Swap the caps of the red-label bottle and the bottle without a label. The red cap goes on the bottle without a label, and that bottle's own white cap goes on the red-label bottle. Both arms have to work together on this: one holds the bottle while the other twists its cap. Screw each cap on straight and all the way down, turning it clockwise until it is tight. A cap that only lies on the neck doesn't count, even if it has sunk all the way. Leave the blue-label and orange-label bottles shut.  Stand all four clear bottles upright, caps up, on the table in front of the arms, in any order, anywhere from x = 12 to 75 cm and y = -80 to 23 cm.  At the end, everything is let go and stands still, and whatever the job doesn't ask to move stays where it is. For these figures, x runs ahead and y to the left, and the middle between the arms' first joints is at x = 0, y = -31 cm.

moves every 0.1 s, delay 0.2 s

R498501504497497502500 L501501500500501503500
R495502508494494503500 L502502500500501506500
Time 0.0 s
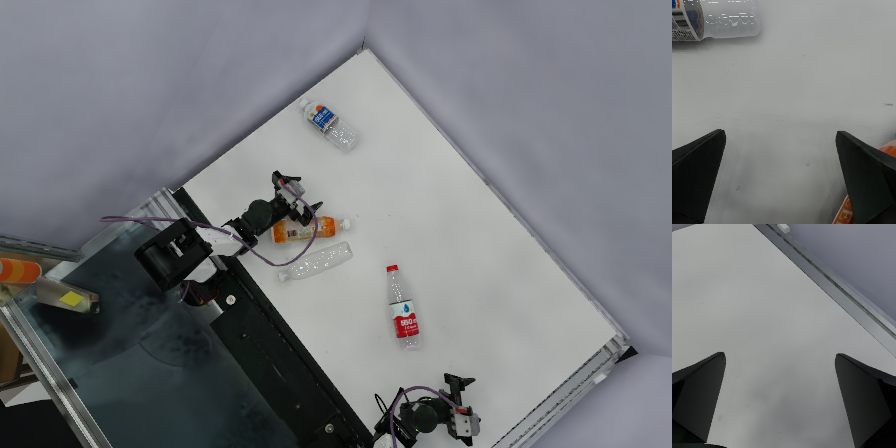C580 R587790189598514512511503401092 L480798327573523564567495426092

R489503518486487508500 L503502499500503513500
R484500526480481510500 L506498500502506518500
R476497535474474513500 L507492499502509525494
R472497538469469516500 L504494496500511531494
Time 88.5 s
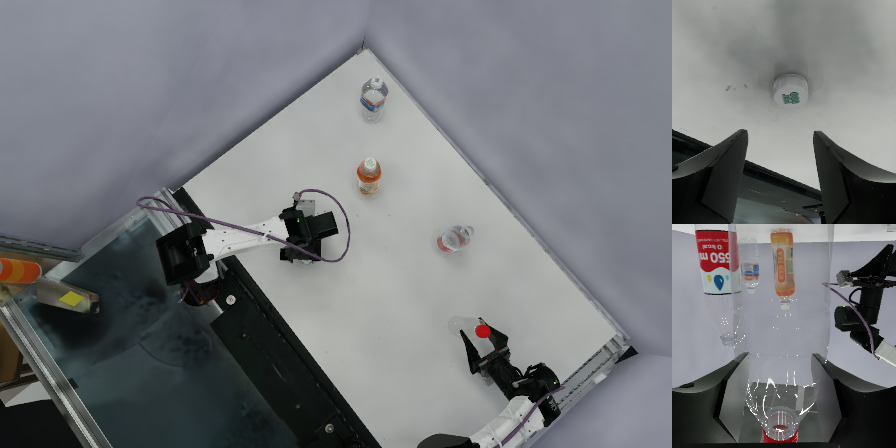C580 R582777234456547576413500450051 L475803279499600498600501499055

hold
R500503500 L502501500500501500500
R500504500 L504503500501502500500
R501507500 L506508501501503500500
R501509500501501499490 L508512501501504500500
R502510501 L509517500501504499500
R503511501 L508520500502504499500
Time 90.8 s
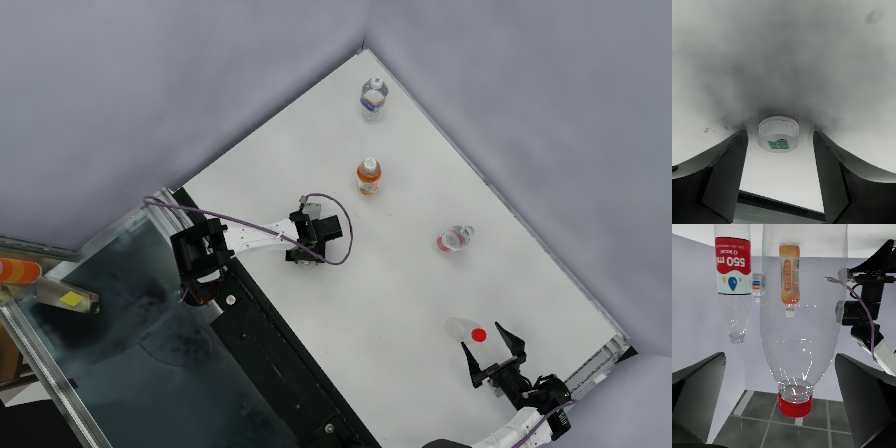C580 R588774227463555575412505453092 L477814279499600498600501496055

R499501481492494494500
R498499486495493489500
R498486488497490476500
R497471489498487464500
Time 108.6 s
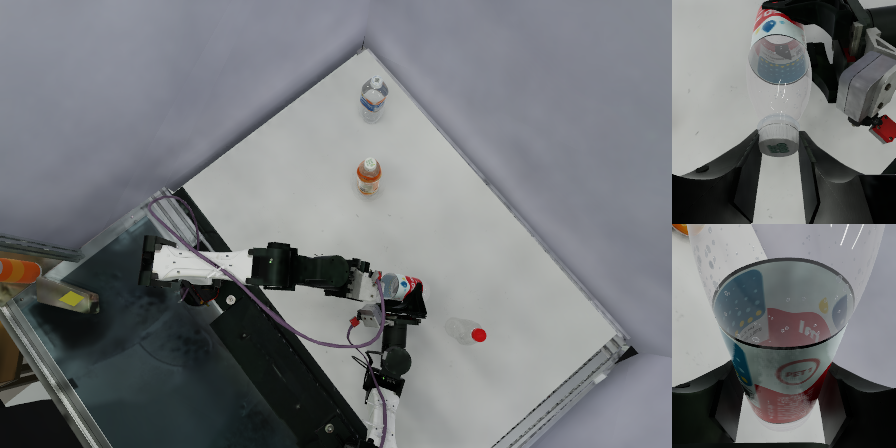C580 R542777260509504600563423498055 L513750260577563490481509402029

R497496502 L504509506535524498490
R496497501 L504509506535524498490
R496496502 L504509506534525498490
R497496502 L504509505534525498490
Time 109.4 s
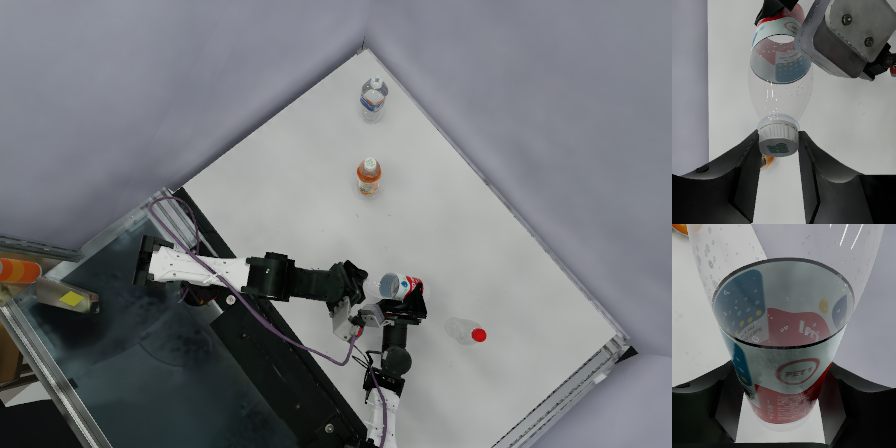C580 R542777260509504600563423497055 L514750261577563490444561444029

R497498501 L500500500500500500490
R496499500 L500500500500500500490
R496502500 L500502499496497501490
R497502500 L501502500
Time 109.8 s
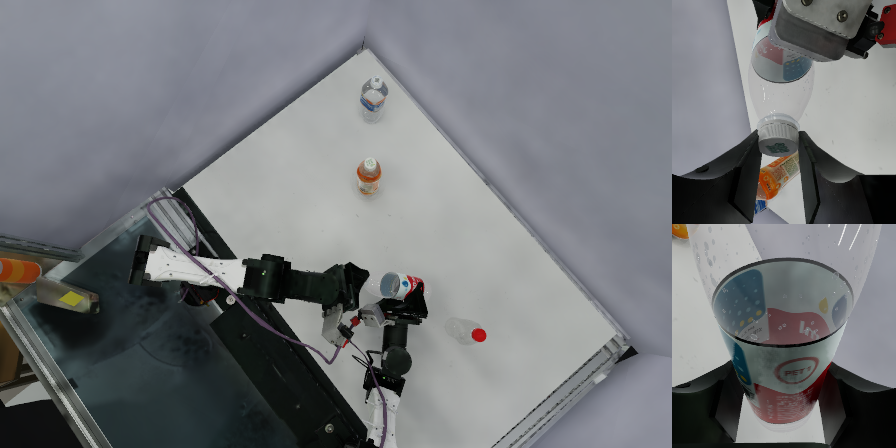C580 R542775260509502600563422496055 L514749261578562491440571464029

R498502500 L501502500
R498502500 L501502500505503500490
R498502500 L501502500511508499490
R498502500 L501503501517513499490
R498502499 L501503501522516498490
R498505499 L501505500520514499490
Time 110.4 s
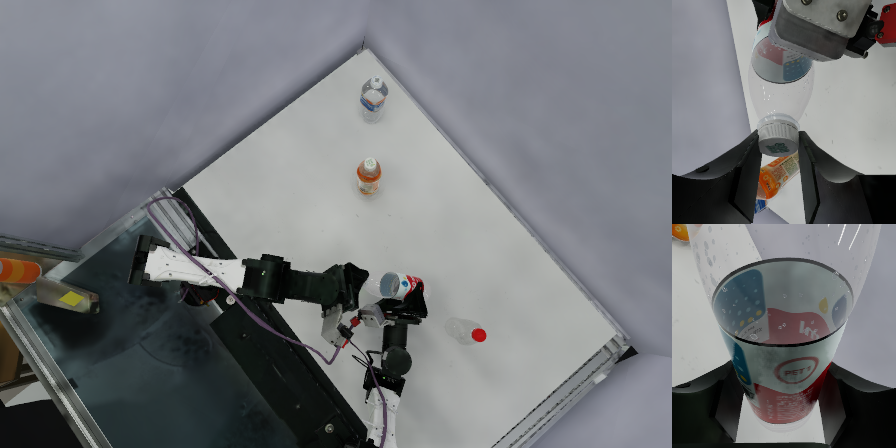C580 R542775260509501600563422496055 L513748261578561491440572466029

R498508499497499501490 L502508500516511500490
R498510499496499501490 L502509500512508501490
R498510499496499501490 L502510500509506502490
R498510499496499501490 L502509500508505502490
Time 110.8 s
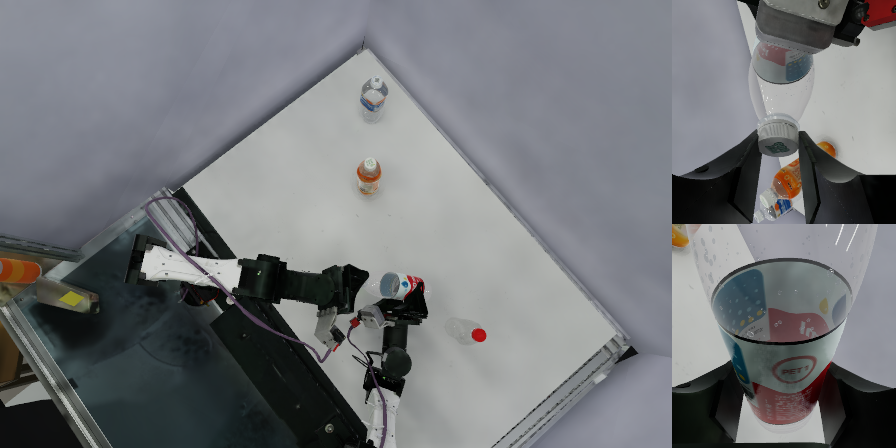C580 R542773260509499600562422494055 L513747261579560490439577479030

R499509499497499501490 L503508500507504502490
R499509500497499501490 L503508500506504502490
R499508500497500501490 L503508500506503502490
R499507500 L503508500506503501490
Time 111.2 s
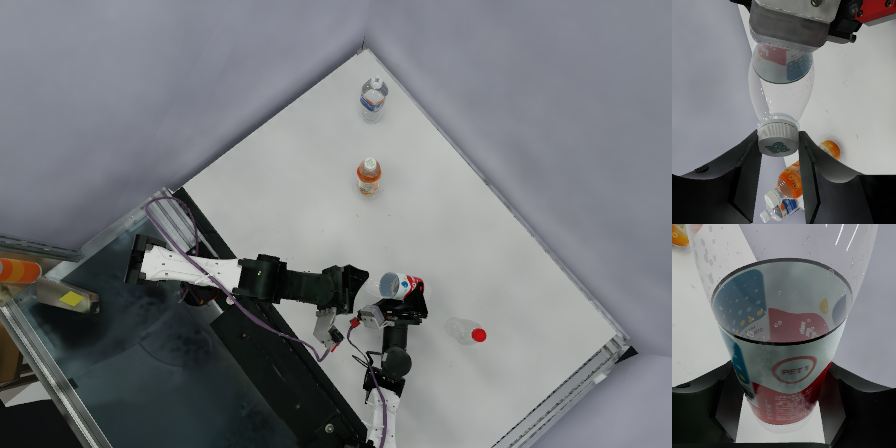C580 R542773260508500600563422495055 L513747261579560490439577482030

R500507499 L503508500506503501490
R500506499 L503507500506503501490
R501505499 L504506500505503501490
R501503499 L504505500505503501490
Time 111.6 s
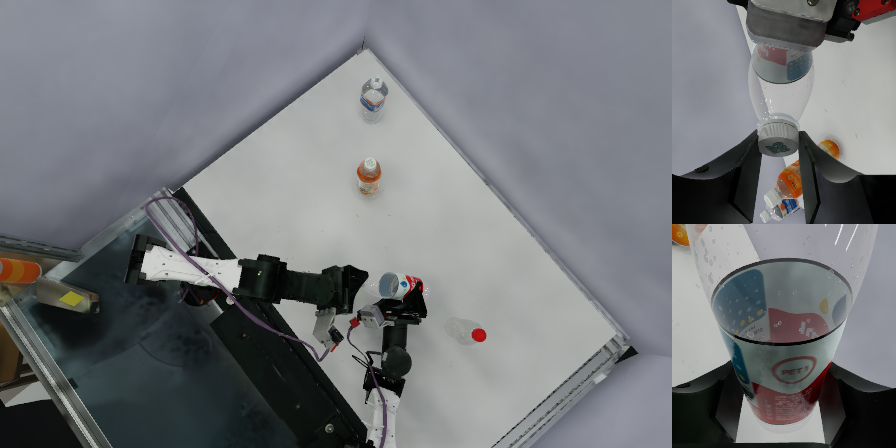C580 R541774260507501600563423496055 L513748261579561490438577483030

R501503499 L504504500504502500490
R501502499 L503504500503502500490
L503503500503502500490
L503503500
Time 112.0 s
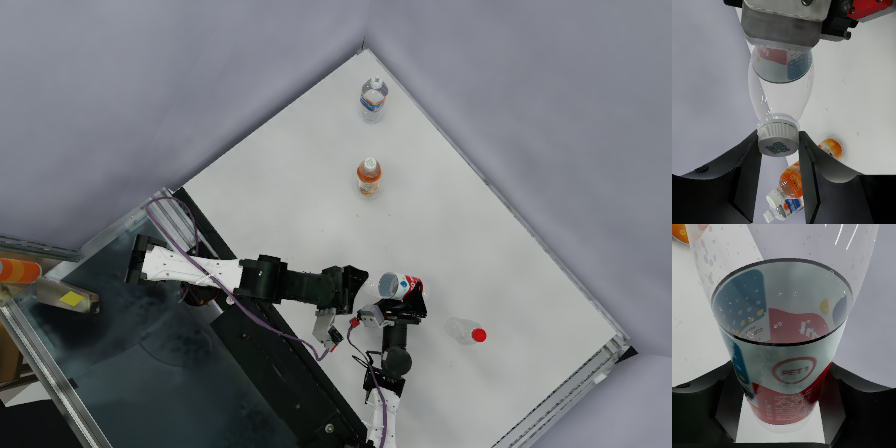C580 R541775260507502600564423497055 L513749261578562491437577486030

L503502500
L503502499
L503502499
L503502499
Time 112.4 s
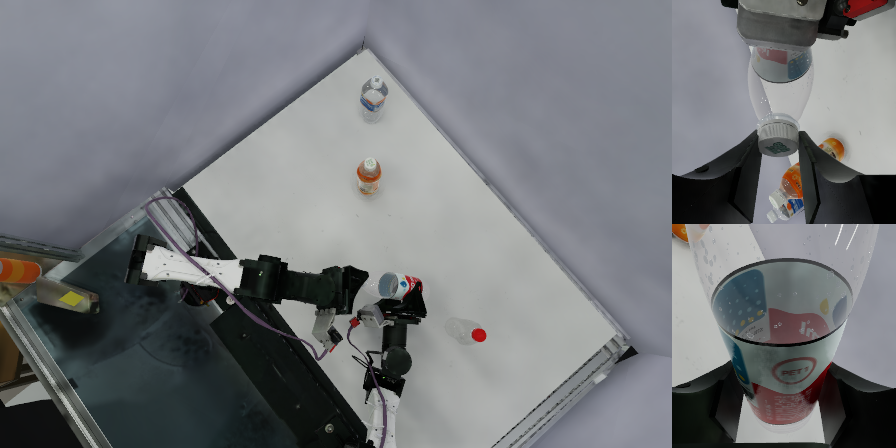C580 R541775260507503600564423498055 L513749261578562491437577488030

L503502499
L503502500
L503502500
L503502500
L500499500500500500527
L498497500500500500527
L488488501500500500525
R513502497499505500490 L476477502497498499500
R521507495498508500490 L464466503496497498500
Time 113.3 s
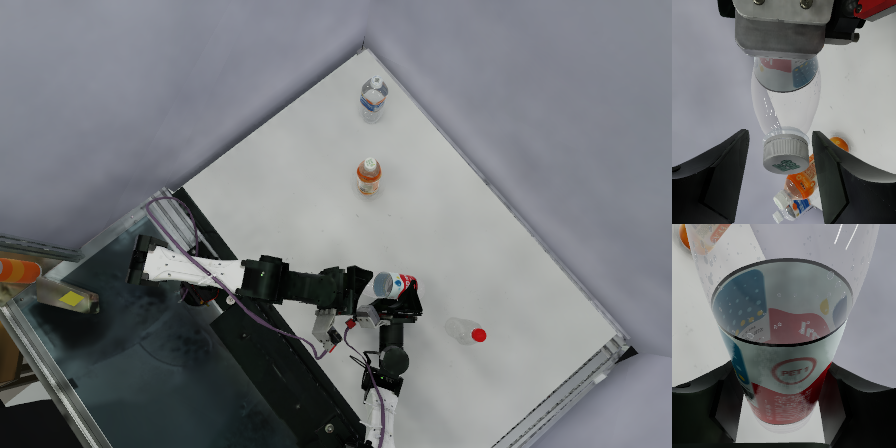C580 R537774262501502600564423500055 L513750261577563491436577492054

R521508495498508501490 L455455505495496497500
R518508496498507501490 L457453505495496495500
R512507497498506501490 L464459505494496496500
R508510503498503505490 L475473504494496497500
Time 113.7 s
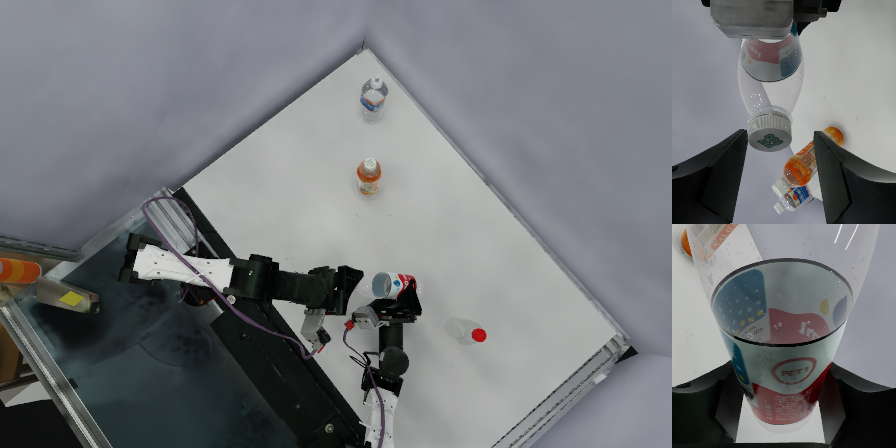C580 R538773261502501600563423499055 L506746262576565491434575494055

R506512508498501509490 L483484503494496499500
R508517519498497519490 L489486502494496498500
R511519530498495527490 L491484502494496497500
R513520539499493537490 L492483501494496497500
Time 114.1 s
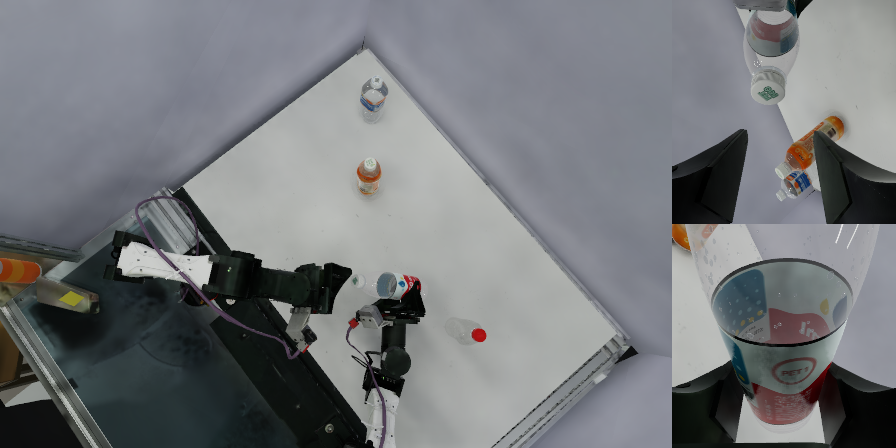C580 R541775261506502600565424498055 L501742262576565492435576495055

R511524543499490544490 L492483501494496497500
R507529541498488549490 L493483501494496496500
R504531539498486551490 L494487501495496497500
R500533532497486547490 L496493501496497498500
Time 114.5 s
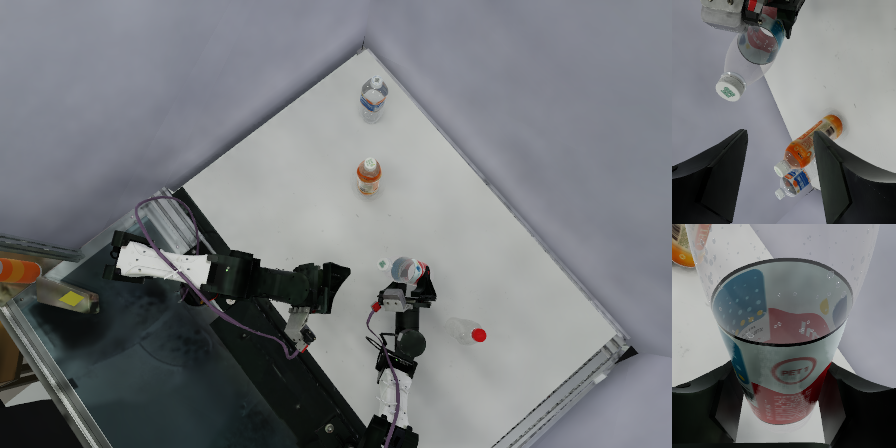C580 R548779272504502600584447498055 L500740263576564491435576493055

R497532526497487542490
R492532517498489532490 L501503500
R490530511499491523490 L501503500
R490522507500493514490 L502503500
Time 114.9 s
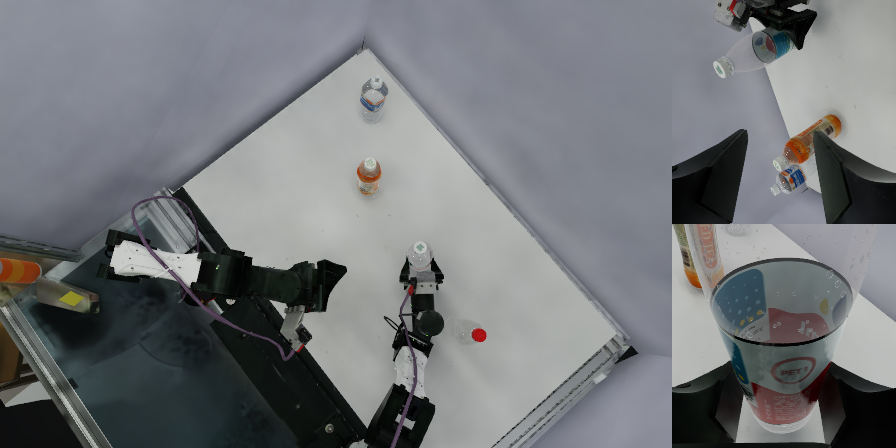C580 R552789281496503600599485504055 L498737263578562491438577488055

R492514505502494508490 L502503500
R494502505503495504490 L502503500
R495496505503496501490 L501503499
R496496504503496501490 L501502499
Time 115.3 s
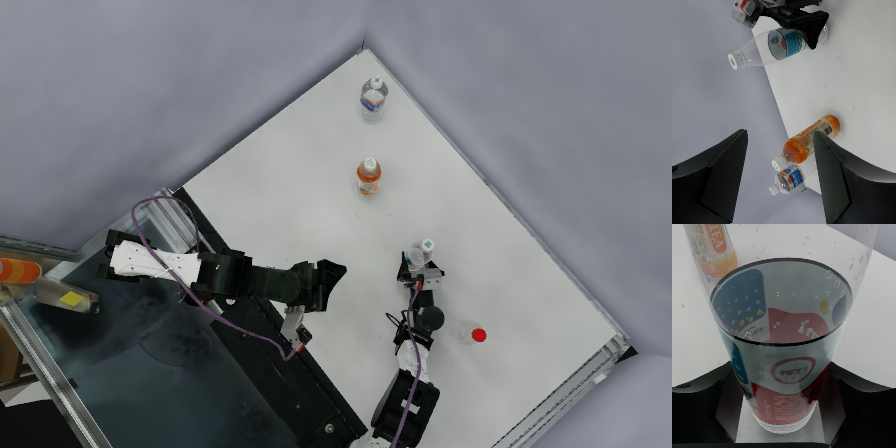C580 R550798282492505600600500508055 L498737263578562491438577488055

R496497504502496501490 L501502499
R496497504502496501490 L501502500
R497499504501497501490 L502502501
R497500503 L501502500
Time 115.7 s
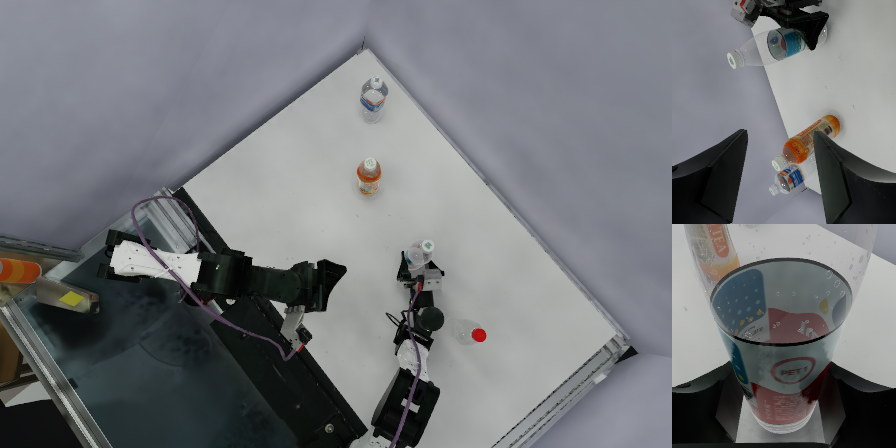C580 R550797282491503600600500509055 L498737263578562491438577488055

R498502502 L501502500
R498503500
R499502500
hold
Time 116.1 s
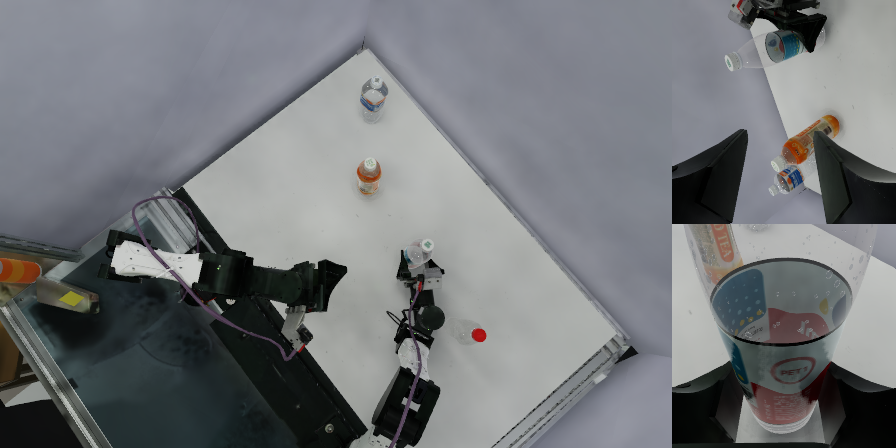C580 R549797283489502599599501511055 L499737263578562491437577488055

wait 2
R500502500
R500503500
R500506500
R500509500
R500510500501501499490
R500510500
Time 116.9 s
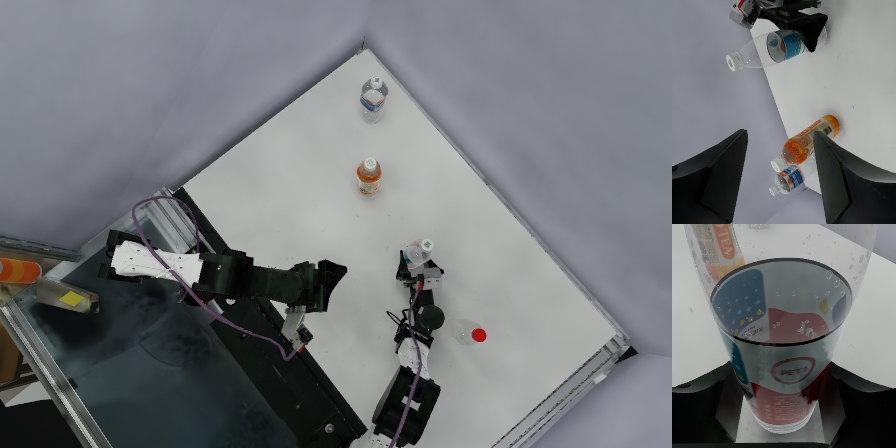C580 R549798283489503599599501511055 L498738263578562491437577488055

R501506500501501499514
R500504500
R500503500500501499508
R500503500
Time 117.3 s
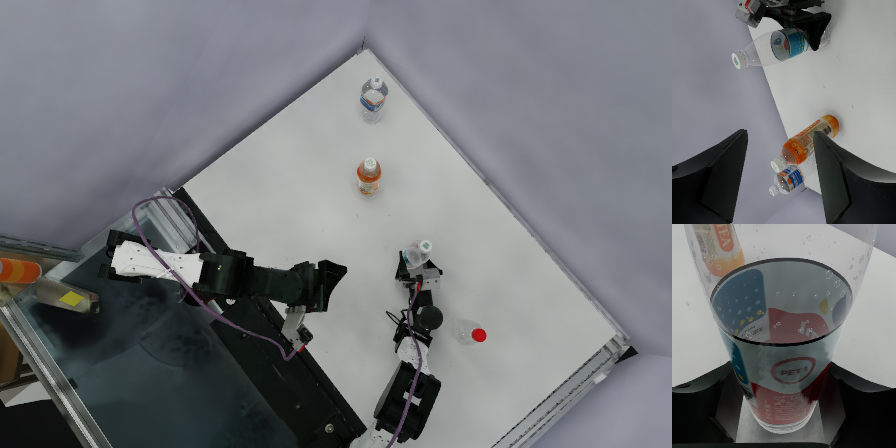C580 R549800283489502599599501511060 L498738263578562491437577488055

R500504500500501500504
R500504500500501500505
R500504500500500500528
R500503500499500500523
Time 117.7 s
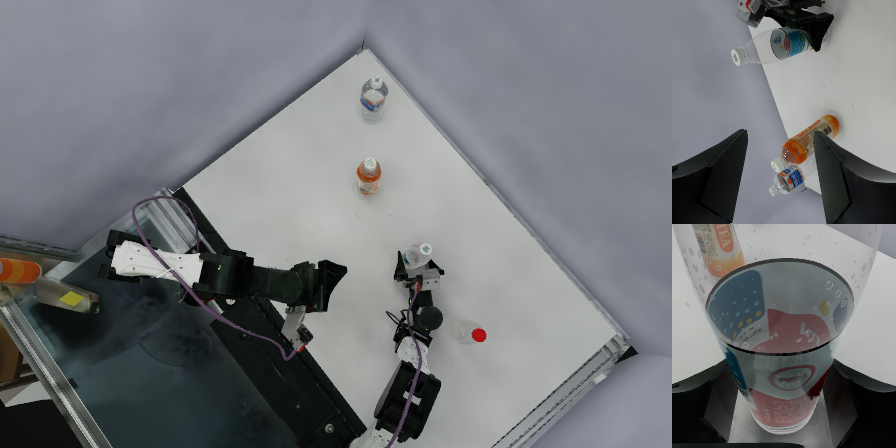C580 R549801283489501599599500511067 L499738263578562491437577488055

R501500494500500500517
R502498488
R504495472
R506494456
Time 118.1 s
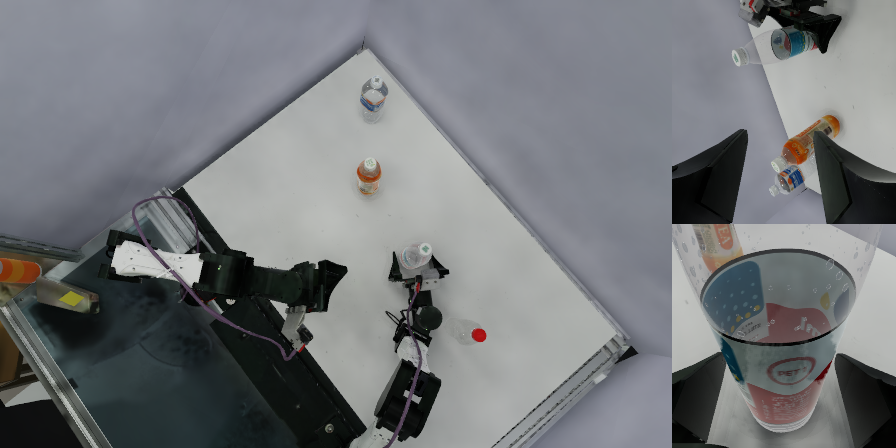C580 R549801283489501599599500511092 L499738263578562491437577488055

R504489450
R503475455503499498500
R498468472505498496500
R495473482505497497500
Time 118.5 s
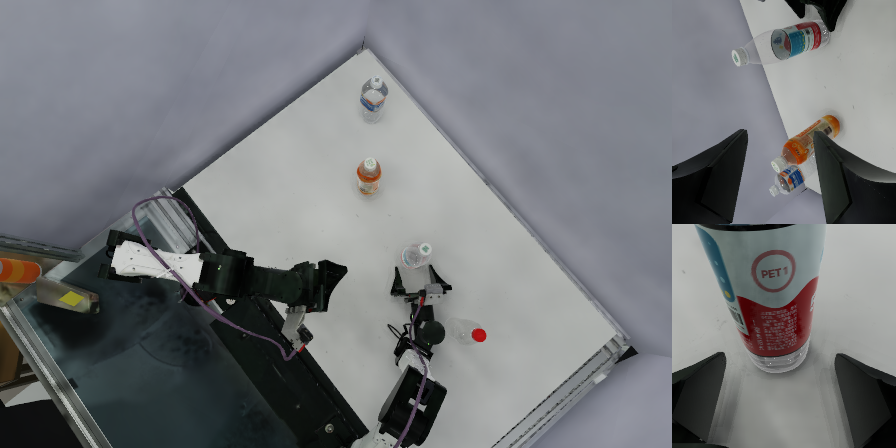C580 R552806271492506599600504508092 L499738263578562491437577488055

R494482490503497497500
R494489492502498499500
R496492493
R497490494
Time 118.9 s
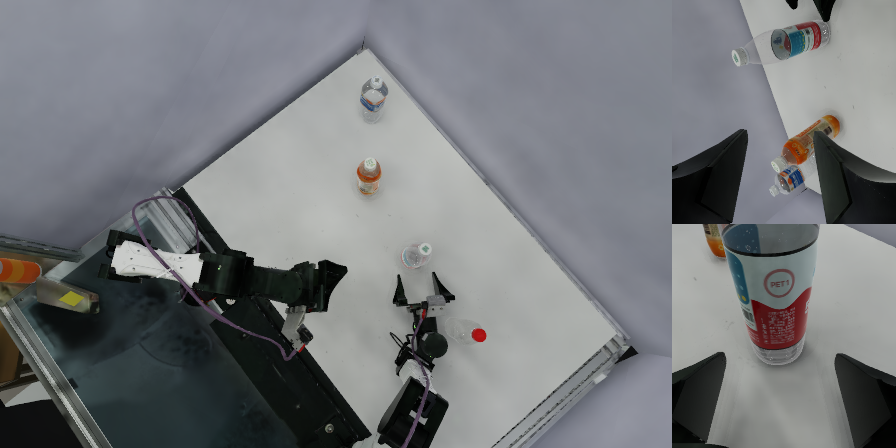C580 R552801267491502600600501509092 L499738263578562491437577488055

R497491494
R497491494
R498491495
R499491498
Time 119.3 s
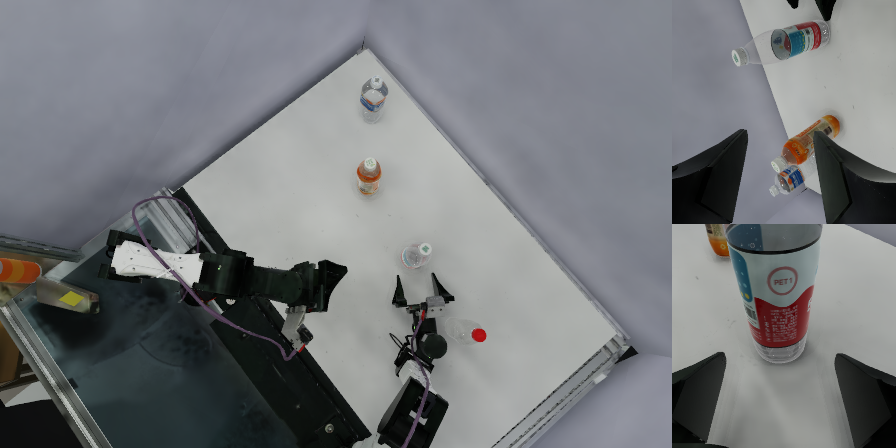C580 R551801266490502599600501510092 L499738263578562491437577488055

R500495499
hold
R500504499
R500503500
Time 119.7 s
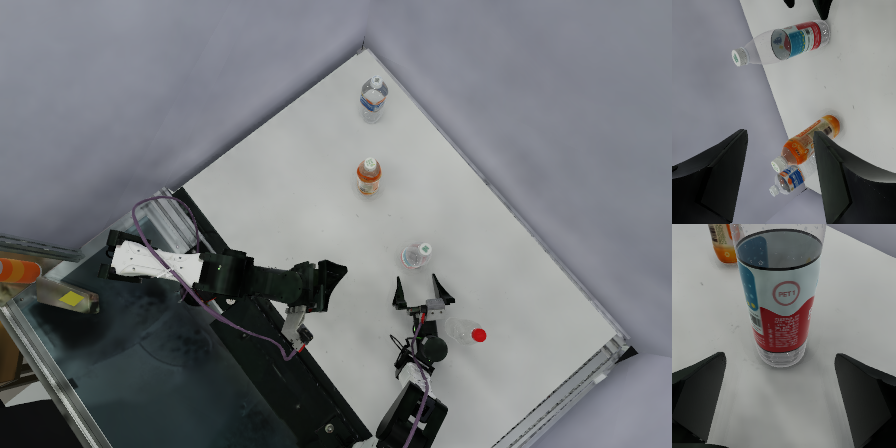C580 R551797265490501599599500510092 L499738263578562491437577488055

R500503500
R500503500
R500503500
R500503500
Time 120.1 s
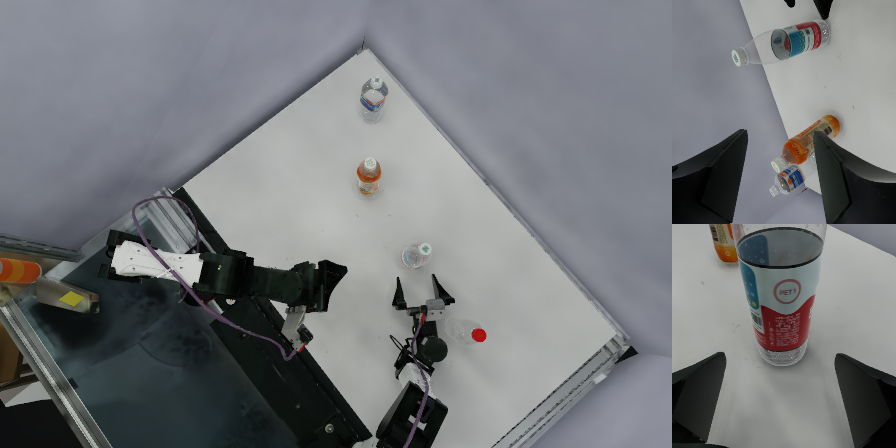C580 R551798265490501599599500510092 L499738263578562491437577488055

R500503500
R500502500
R500502500
R500503500
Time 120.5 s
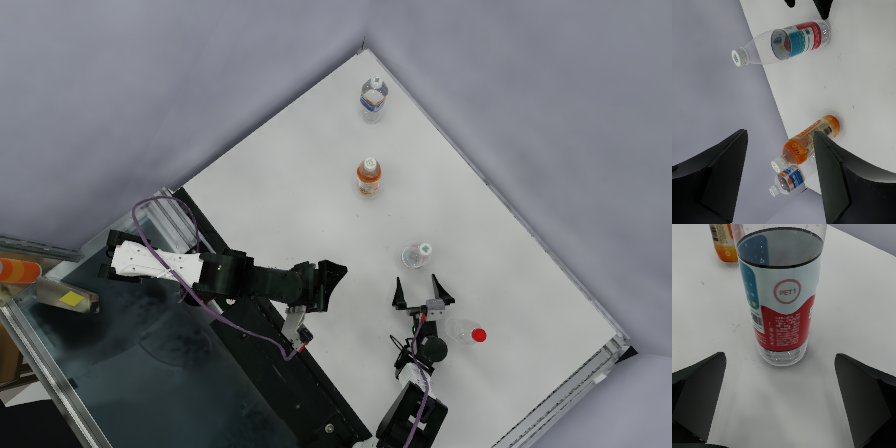C580 R551798265490501599599500510092 L499738263578562491437577488055

R500502500
R500502500
R500502500
R500502500
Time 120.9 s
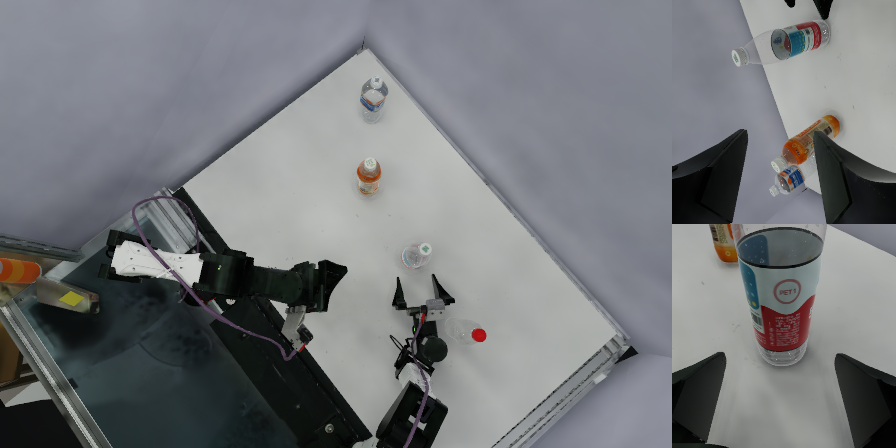C580 R551798265490501599599500510092 L499738263578562491437577488055

R500502500
R500502500
R500502500
R500502500
hold
R500502500
done
